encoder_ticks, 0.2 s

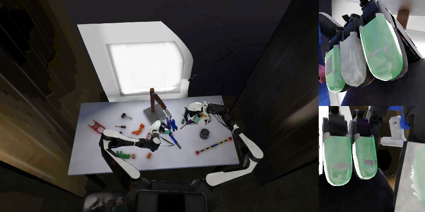R joints 1 -53 75 54 -45 -101, 411 -132 236, -62 67 -41, -75 -65 7, 18, tips 45 98 72, 49 54 77, 24 79 11, 36 79 -5, 51 78 -21. L joints 31 -77 43 90 74 -98, 412 -5 126, 39 -85 -35, 83 49 -27, 16, tips 21 -95 66, 22 -52 69, 16 -78 7, 32 -76 -5, 50 -74 -17. Camera -192 45 1306, 56 2 -83, 3 -100 0
2059,1449,2900,2662,1540,902,18,45,98,72,49,54,77,24,79,11,36,79,-5,51,78,-21,2399,1171,2536,3074,2893,931,16,21,-95,66,22,-52,69,16,-78,7,32,-76,-5,50,-74,-17

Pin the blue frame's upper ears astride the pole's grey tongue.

2059,1449,2900,2662,1540,902,0,45,98,72,49,54,77,24,79,11,36,79,-5,51,78,-21,2398,1172,2535,3075,2897,930,0,21,-96,66,22,-52,69,16,-78,7,32,-76,-5,50,-74,-17
